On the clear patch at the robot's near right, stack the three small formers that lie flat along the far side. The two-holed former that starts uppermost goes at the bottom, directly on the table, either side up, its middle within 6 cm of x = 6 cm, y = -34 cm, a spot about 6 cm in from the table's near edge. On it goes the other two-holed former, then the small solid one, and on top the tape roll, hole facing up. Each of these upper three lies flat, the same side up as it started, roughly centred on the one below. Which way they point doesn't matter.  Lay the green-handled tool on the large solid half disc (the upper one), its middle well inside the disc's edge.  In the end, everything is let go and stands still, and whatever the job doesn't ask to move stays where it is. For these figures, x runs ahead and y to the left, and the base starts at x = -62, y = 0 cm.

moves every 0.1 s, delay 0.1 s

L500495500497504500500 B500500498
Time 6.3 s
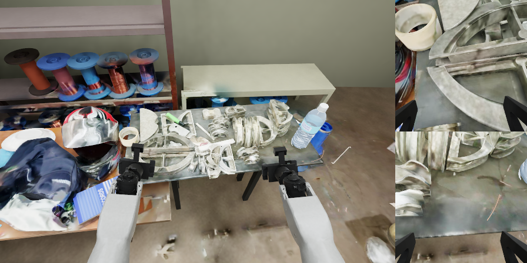C549 R587685364508561579598481504089e582654212 L442683363491561579599516499089e450654212 E500549

R500496502 L505488501495509499500
R500497502 L501479504493513500500
R500497501 L500471509492516500500
R499498501 L500468514491517501500
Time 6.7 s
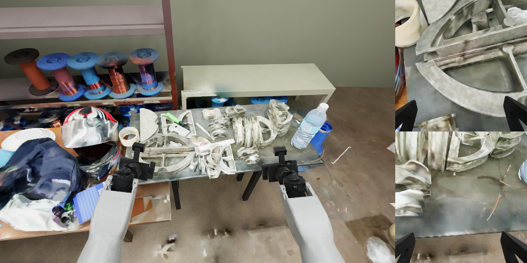C549 R587685364508561579598481504089e582654212 L443682361503569572598513484089e442652214 E500549

R499498501 L501468516491517502500
L504471519490517502500
L504474521489518502500e376417568
R500496500e500502500 L505475526486519503494e380403582
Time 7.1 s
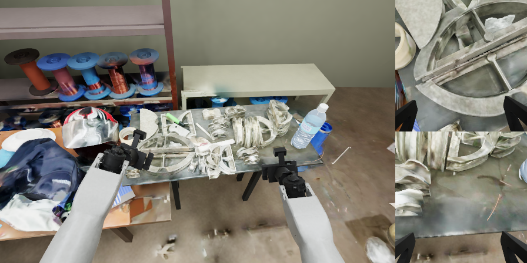C549 R587686364508561579598481504089e582654212 L446673366516576562593510464089e422645226 E500549

R500497501 L504474532483522505494e390392597
L496477527484518505500e406398587
L489476532483517507500e421397589
L484479533483517507500e434400588
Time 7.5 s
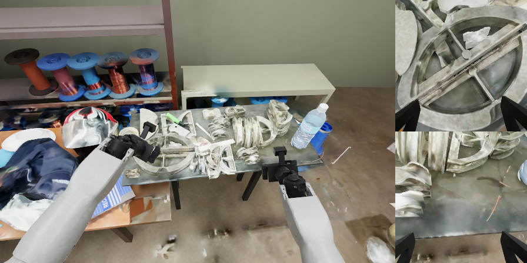C549 R587685364508560579598481504089e582654212 L454671371525579556587507451083e407636238 E500549

L482481533483516507500e447405584
L481483533483515507500e457410579
L479482532485513507500e465417572
L477482531486511506494e471423566
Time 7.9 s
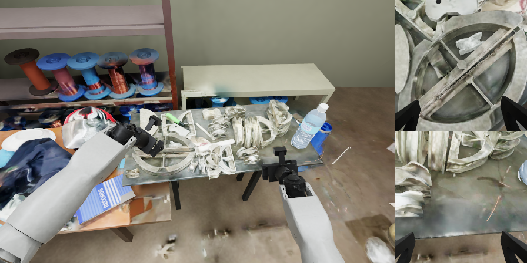C549 R587685364508560579598481504089e582654212 L457668376528584547581505441083e399624251 E500549

L477482530488509506494e477429559
L478482529490508505500e482436553
L480482527491507505500e486442547
L483482526493506504500e491449542
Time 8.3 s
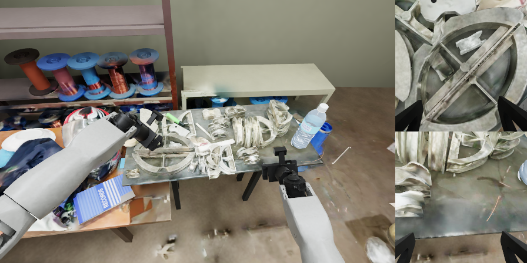C549 R587685364508560579598481504089e582654212 L457668380529589536575502434077e394612263 E500549

L487483524494505503500e494456537
L489484520496504502500e496467527
L492486515499502501500e497477518
L495487511
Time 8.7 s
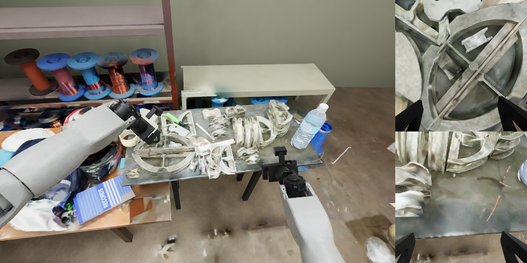C549 R587685364508560579598481504089e582654212 L454666385527592528572500430077e393602271 E500549

L499493504
hold
L503502498
L503502498
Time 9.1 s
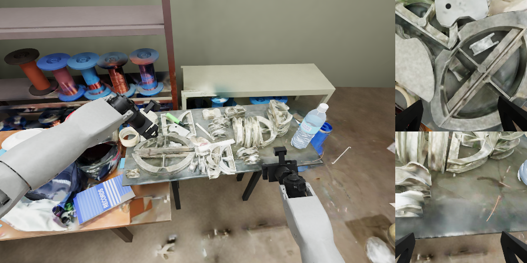C549 R587685364508560579598481504089e582654212 L452662387527591530572501431077e392599274 E500549

L503502497
L503501497
L503502498
L503502498
L503502498
L503502498
L503502498
L503502497
L504502497
L502501498
L502501499
L502501499
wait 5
B504501494
B508501488
B512502485
B515503482
B517504482
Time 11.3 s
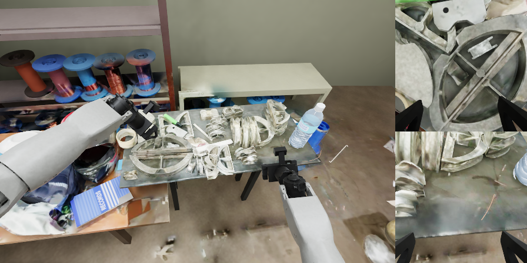C550 R586684361509560579598481503089e580653210 L452662386528592529571501430077e390598273 E500549

B517504482
B517504482
B517504482
B516504482
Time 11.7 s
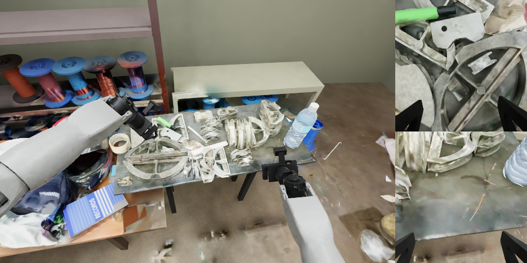C550 R588684359508560579598481504089e583652207 L453661383527592530572501430077e393597269 E500549

B516504482
B516504481
B517504481
B517504482
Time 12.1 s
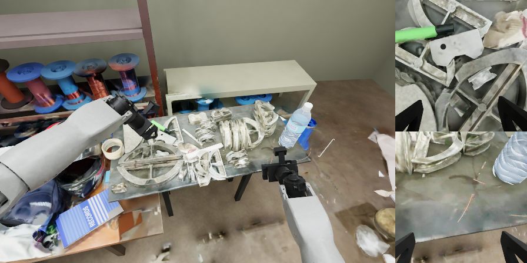C549 R588685364509560579598481503089e581654212 L453663389528592529571501430077e391599276 E500549

B517504482
B517504482
B516504482
B516504482
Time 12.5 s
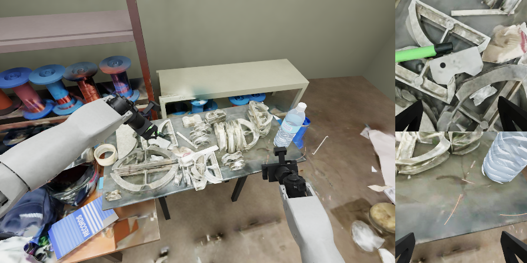C549 R586684361509560579598481504089e581653209 L451661385527592529572501430077e391597271 E500549

B516504482
B516504482
B517504482
B516504482
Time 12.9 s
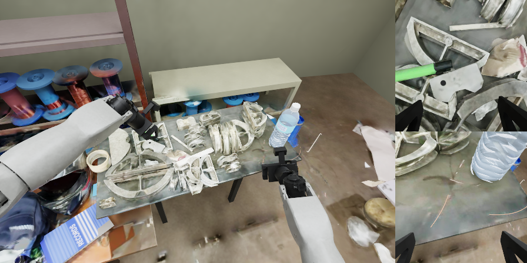C549 R587683363509560579598481503089e582652211 L453660387528592529572501430077e392596273 E500549

B516504482
B516504482
B516504482
B517504481
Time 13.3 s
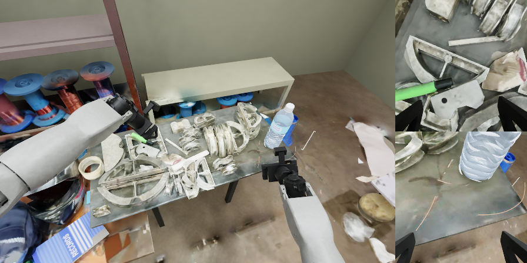C549 R587684365508560579598481504089e582653213 L452661388527592530572501431077e392597274 E500549

B517504482
B517504482
B516504482
B516504482
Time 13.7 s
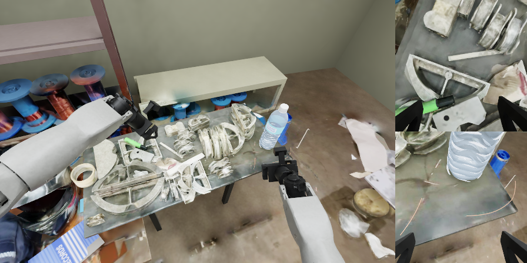C550 R587681362509560579598481503089e581650210 L452659386528592529572501430077e391595272 E500549

B516504482
B516503482
B517503482
B517503482
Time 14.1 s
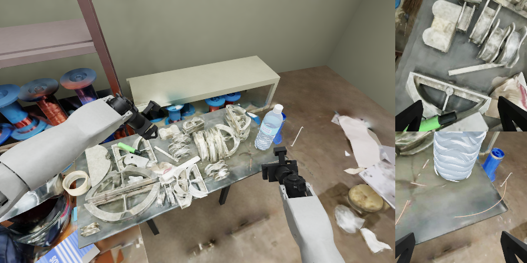C548 R585680364508560579598481504089e581649212 L450657386527592530572501431077e391593272 E500549

B517503482
B517503482
B517502481
B517502482
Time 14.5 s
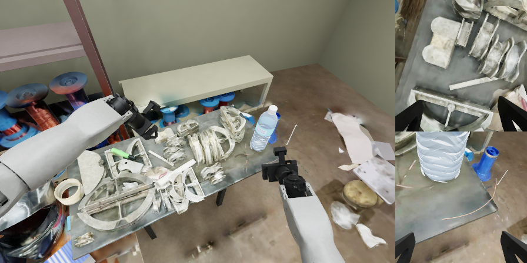C551 R586688356510560579598481502089e578657204 L452666382528592529571501429077e389602269 E500549

B517502482
B517502482
B517503482
B517503481
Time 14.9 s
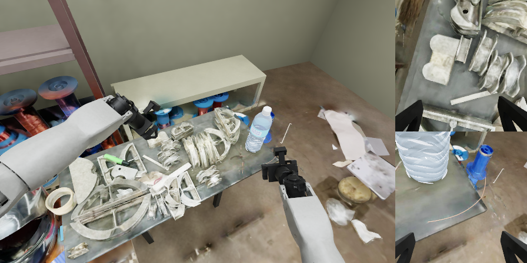C549 R587684362509560579598481503089e581653210 L453662386528592529571501430077e391598273 E500549

B516503481
B516502482
B516502482
B517502482
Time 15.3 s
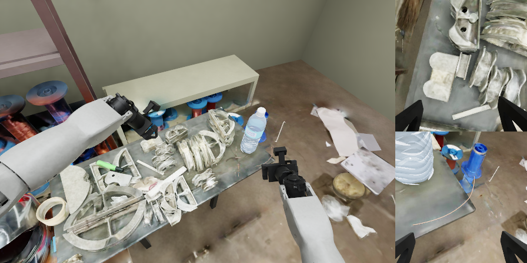C549 R587684363509560579598481502089e580653211 L453662388528592529571501429077e391598275 E500549

B517502482
B513502488
B509501493
B505500497
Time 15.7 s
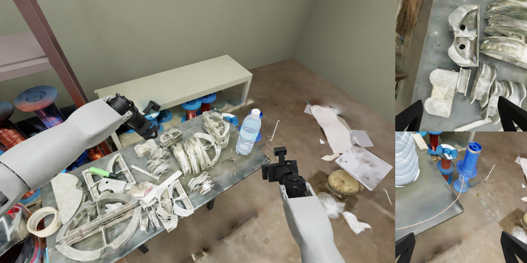C549 R590683364509560579598481503089e584652212 L455661388527592529572501430077e394597274 E500549

hold
hold
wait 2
L507503507499500501500
L515505514
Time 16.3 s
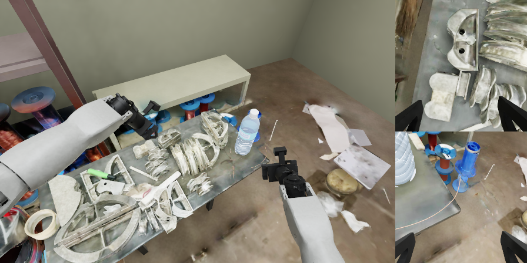C549 R587682364509560579598481503089e580651213 L452660389528592529571501430077e392596277 E500549

L527506521499501501500
L532504525499502501500e530496531
L529503522e527493529
L522504521500500500500
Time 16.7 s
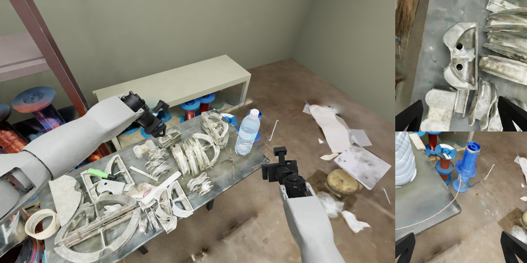C549 R587682364509560579598481503089e580651213 L461665395526593526570500429077e400596284 E500549

L515508518
L510513513
L509514508499500501500
L507511506e511496510
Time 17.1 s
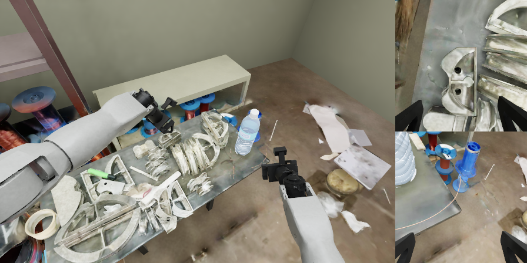C549 R587682364509560579598481503089e580651213 L467667402527593526571500429077e408596291 E500549

L507509505e507495509
L505502507
L503501508
L501505505
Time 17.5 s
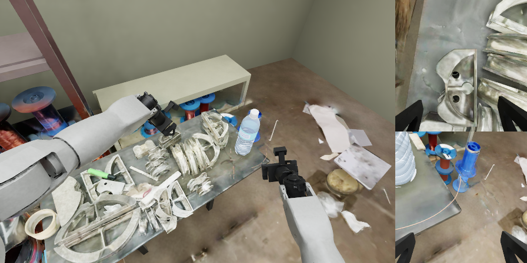C549 R587682364509560579598481503089e580651213 L469671402526593525570499429077e411595293 E500549

L502508503
L503508502
L503506501e502496504
L502503500e500495504
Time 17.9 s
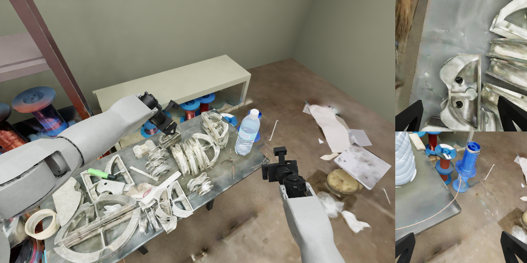C549 R587682364509560579598481503089e580651213 L469673404526593526571500429077e412595294 E500549

L499499502
L499495505
L499497504
L499499502
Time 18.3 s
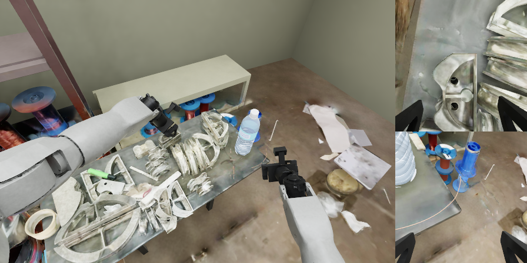C549 R587682364509560579598481503089e580651213 L470674403526593525570499429077e413594294 E500549

L499500502
L499500502
L499500502
L498500502
L498500502
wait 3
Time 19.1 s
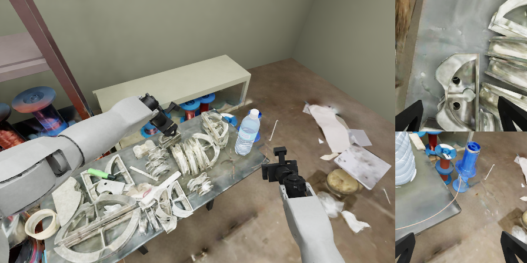C549 R587682364509560579598481503089e580651213 L470674404526593525570499429077e413594295 E500549

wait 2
L502510504
L504518507
L508522507
L511522503
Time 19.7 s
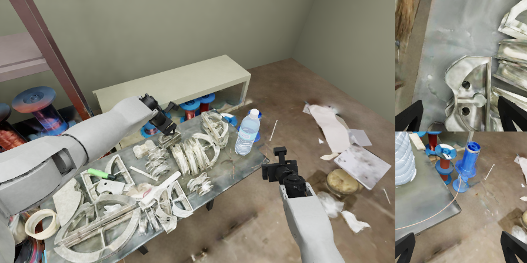C549 R587682364509560579598481503089e580651213 L468677407525593527571501430077e416595296 E500549

L511519502
L508517500
L504514498
L503513497
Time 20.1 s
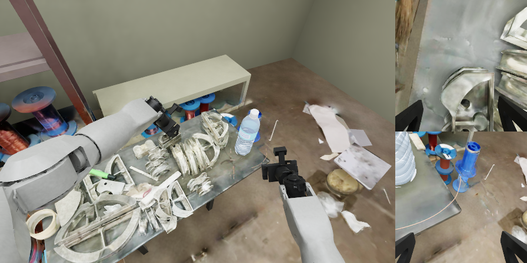C549 R587682364509560579598481503089e580651213 L472681409526593527571501429077e422597298 E500549

L503512498e505500503
L504513499e506500504
L505510501
L506506503
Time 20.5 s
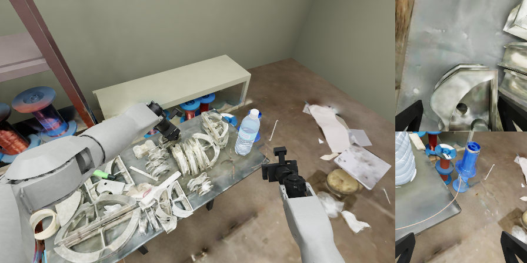C549 R587682364509560579598481503089e580651213 L472687408525593525571500429077e424597298 E500549

L505505501
L504503500
L503503499
L502503499
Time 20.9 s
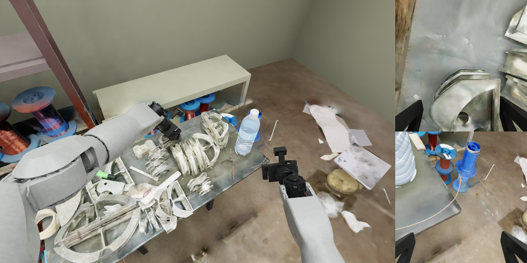C549 R587682364509560579598481503089e580651213 L473687409525593526571500429077e426597299 E500549

L502502498
L502502498500500500460
L501502499500500500460
L501503498500500500460
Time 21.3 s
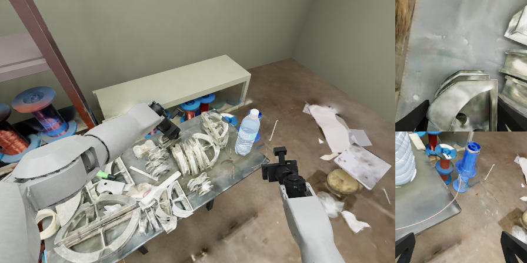C549 R587682364509560579598481503089e580651213 L473687409526593526571500429062e426597299 E500549

L501503498499500500460
L501503498499500500460
L501503498500500500460
L500503499
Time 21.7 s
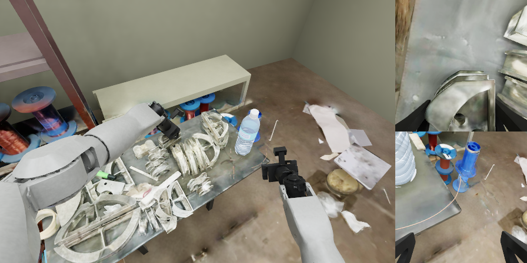C549 R587682364509560579598481503089e580651213 L473687409526593526571500429059e425597299 E500549

L500504498
L502503498
L501503498
L501503499
L501503499
L501503498
L501503498
L501503498
L501503498
L501502499
L502503498
L501503498
L501503498
L501502499
L502503498
L501502499
L501502499
L501502499
L501503498
L500503499
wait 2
L500502499
L500502499
L500488499
L500475499
L503457499
L502441503
L512449498
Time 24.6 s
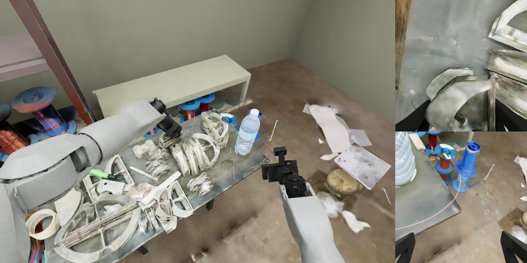C549 R587682364509560579598481503089e580651213 L475682406525594524570500428059e421596298 E500549

L521466491
L526483482499499499490
L533495476
L533503474e498504498
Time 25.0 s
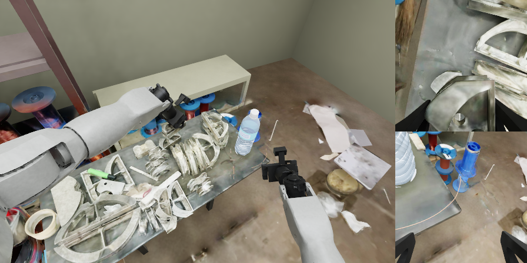C549 R587682364509560579598481503089e580651213 L482663404525593527572501430059e415591297 E500549

L532504475e498495502
L521500485
L521491492502499500490
L524490492503498500490e502492506
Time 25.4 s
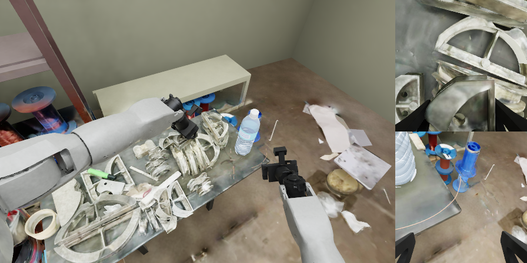C549 R587682364509560579598481503089e580651213 L494667394525594525571499430059e415592297 E500549

L533494481
L522496488
L524497488e505495506
L528501482499499500490e507495507
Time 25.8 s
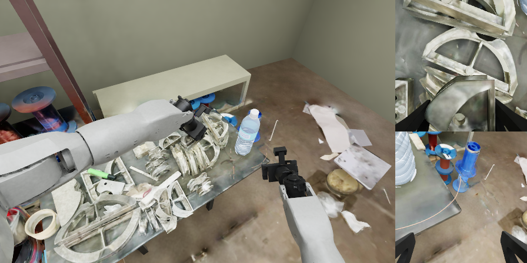C549 R587682364509560579598481503089e580651213 L502665389525593527573500431059e416591298 E500549

L532496481
L528493489
L527497486
L528502481e509496507
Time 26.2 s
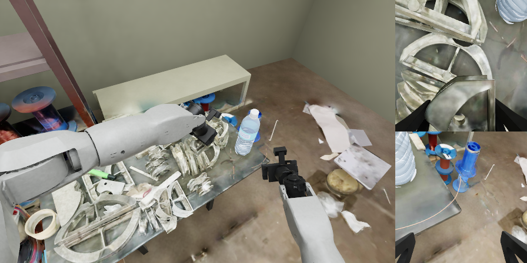C549 R587682364509560579598481503089e580651213 L513664383525593527573501432059e419591300 E500549

L532503476500500500490e511494508
L523499486
L528495491
L529501488501499498490e514500507
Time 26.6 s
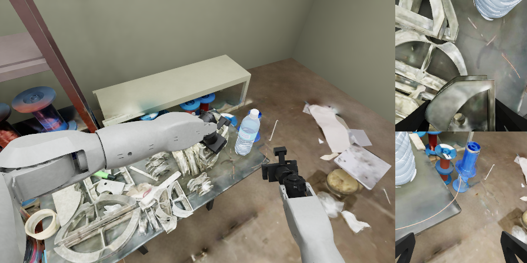C549 R587682364509560579598481503089e581651213 L521667375523594526573501432059e422591301 E500549

L532510481e517502506
L524507484
L522511490
L519520492
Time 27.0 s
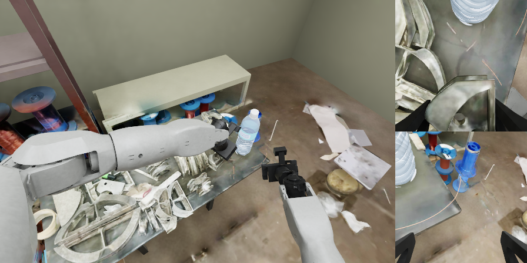C549 R587682364509560579598481503089e581651213 L530670370524594526574500432059e426591303 E500549

L519530488
L512524488
L510525491
L506525497
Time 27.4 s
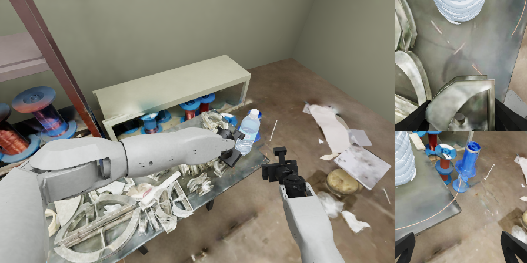C549 R587682364509560579598481503089e581651213 L535678367524593527574500433059e431596302 E500549

L505523502501499500490
L504521498
L506516497
L505514496
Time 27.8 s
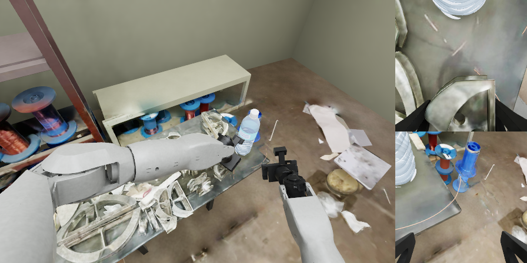C549 R587682364509560579598481503089e581651213 L536686367523593528575501433059e435599301 E500549

L504512498e505513494
L502510499e504513494
L501510499
L501511497
